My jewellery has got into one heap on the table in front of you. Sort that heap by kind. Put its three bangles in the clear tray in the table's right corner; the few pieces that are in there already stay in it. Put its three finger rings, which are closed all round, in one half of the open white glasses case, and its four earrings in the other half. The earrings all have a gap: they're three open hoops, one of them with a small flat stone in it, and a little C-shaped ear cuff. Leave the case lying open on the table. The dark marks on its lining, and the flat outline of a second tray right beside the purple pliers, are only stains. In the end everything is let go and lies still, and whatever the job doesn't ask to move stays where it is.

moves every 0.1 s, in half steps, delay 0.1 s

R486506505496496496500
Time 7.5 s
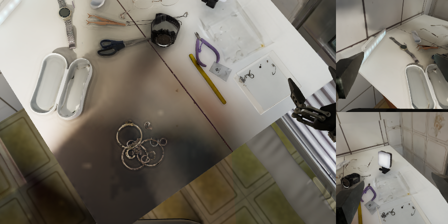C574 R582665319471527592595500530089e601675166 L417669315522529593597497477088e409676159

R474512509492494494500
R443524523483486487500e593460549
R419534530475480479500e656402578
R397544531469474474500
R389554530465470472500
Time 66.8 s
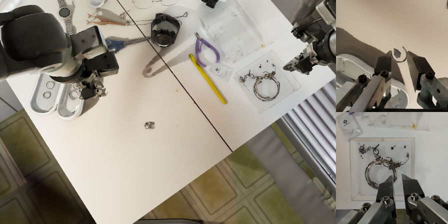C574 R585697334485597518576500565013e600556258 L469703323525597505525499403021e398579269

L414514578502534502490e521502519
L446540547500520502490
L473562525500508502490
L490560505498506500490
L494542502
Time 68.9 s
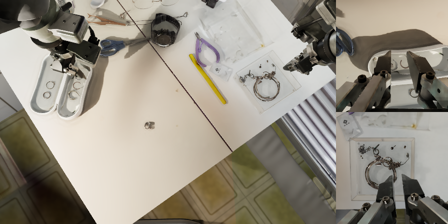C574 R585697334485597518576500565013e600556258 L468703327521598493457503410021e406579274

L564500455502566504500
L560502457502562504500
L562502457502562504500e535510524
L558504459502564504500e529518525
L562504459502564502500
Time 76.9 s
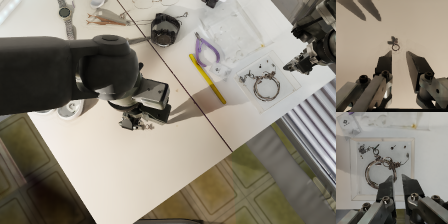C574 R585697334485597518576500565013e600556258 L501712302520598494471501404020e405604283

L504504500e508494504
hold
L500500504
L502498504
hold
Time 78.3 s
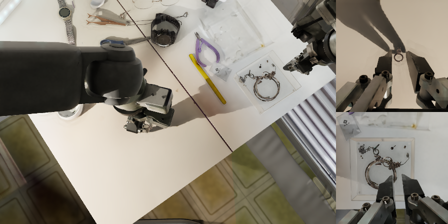C574 R585697334485597518576500565013e600556258 L502718301521598494471500404020e410603285

L494504504500498500480
L496504500500500500480e506488500
L496502500500500500488e506488502
L496502500500500502490
L498502498498500500490
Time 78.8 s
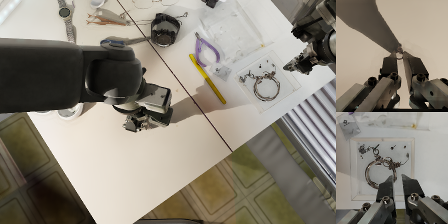C574 R585697334485597518576500565013e600556258 L502718302520598494471501404011e412599285

L498502498498500500489
L498494498
L498486498
L500462500e512448491
L502440500e513428485
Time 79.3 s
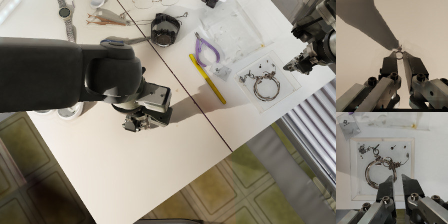C574 R585697334485597518576500565013e600556258 L501715301520598492472498404011e412597285

L498458508
L498486502
L498500494
L502498496
hold
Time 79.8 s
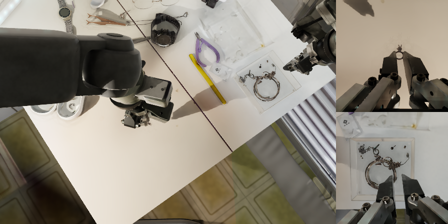C574 R585697334485597518576500565013e600556258 L501710302520598494471500404011e413590283

hold
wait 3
L486488507500498500490
L473478515500494500490
L440466537502490500490e470452465
L414462548502486500490e460446454
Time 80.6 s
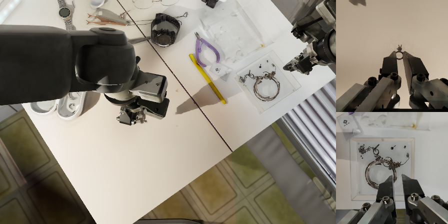C574 R585697334485597518576500565013e600556258 L498707304521598494473499404011e410587280

L387472566502480502490
L379488568500478502490
L376498572502478502490
L378500572502478500490
L377500570500478500490
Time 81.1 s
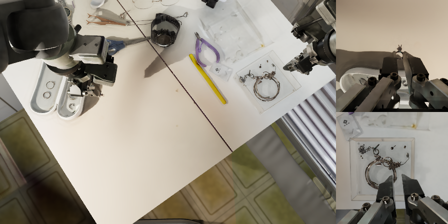C574 R585697334485597518576500565013e600556258 L467703320521598498490500400011e397582269

L376500572502480500490
L389506566502480500490
L403516557502480502490
L440544535500488502490e482544503
L467566516500492500490e487554513
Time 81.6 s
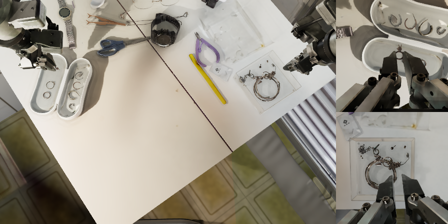C574 R585697334485597518576500565013e600556258 L444705334521598502504501400011e390585265

L490562501
L496546502
L498524502500498500514
L500512500500500500508
L500504502500500500506
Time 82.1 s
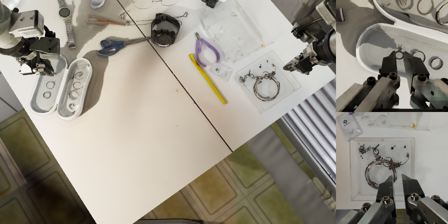C574 R585697334485597518576500565013e600556258 L441715334521598502507500400018e389593267

L500504502
hold
hold
hold
hold
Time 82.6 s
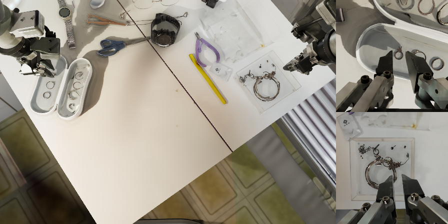C574 R585697334485597518576500565013e600556258 L441716334521598501507500400018e389592267

L500486502
L498472502
L500444502
L500426500
L502424502
L502430502
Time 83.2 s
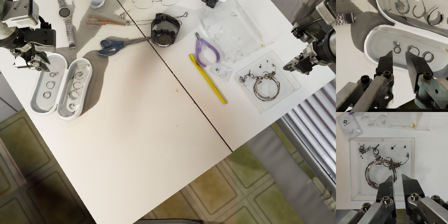C574 R585697334485597518576500565013e600556258 L441703335521598501507500400018e388588264

L502450500
L502464500e491494486
L500482496e492502492
L502492498
hold
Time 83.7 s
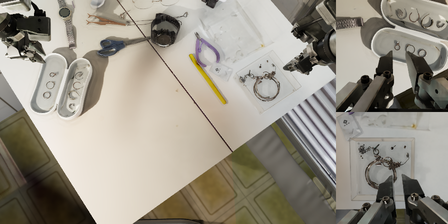C574 R585697334485597518576500565013e600556258 L441696335521598502507500400018e387585261

hold
hold
hold
hold
hold
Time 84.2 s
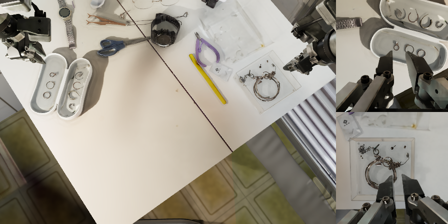C574 R585697334485597518576500565013e600556258 L441696335521598502507500400018e387585261

hold
hold
hold
hold
hold
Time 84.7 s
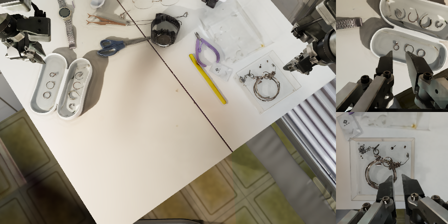C574 R585697334485597518576500565013e600556258 L441695335521598502507500400018e387585261

hold
hold
hold
hold
hold
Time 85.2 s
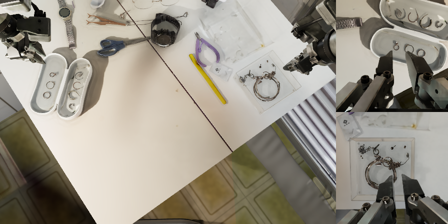C574 R585697334485597518576500565013e600556258 L441695335521598502507500400018e387585261

done
